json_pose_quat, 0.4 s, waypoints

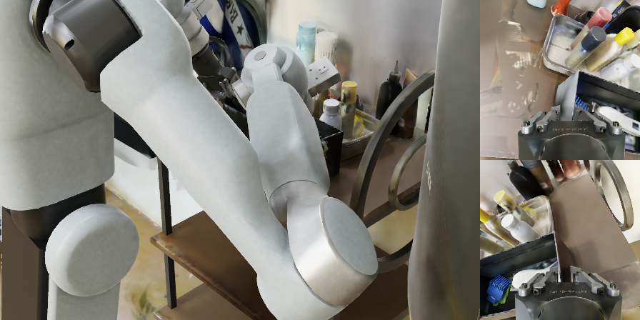R 445 -129 413, 59 22 -78, -16 -91 -37, 20. L 441 85 414, 49 -23 -84, 18 -92 36, 21. Camera -340 -889 1056, 53 67 -52, 78 -62 0
{"right": {"position": [0.445, -0.129, 0.413], "rotation": [0.159, -0.933, 0.134, -0.293], "gripper": 0.020}, "left": {"position": [0.441, 0.085, 0.414], "rotation": [0.154, 0.950, 0.133, 0.237], "gripper": 0.021}}

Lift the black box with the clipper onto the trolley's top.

{"right": {"position": [0.447, -0.128, 0.407], "rotation": [0.158, -0.933, 0.135, -0.294], "gripper": 0.000}, "left": {"position": [0.444, 0.087, 0.408], "rotation": [0.153, 0.949, 0.136, 0.239], "gripper": 0.000}}
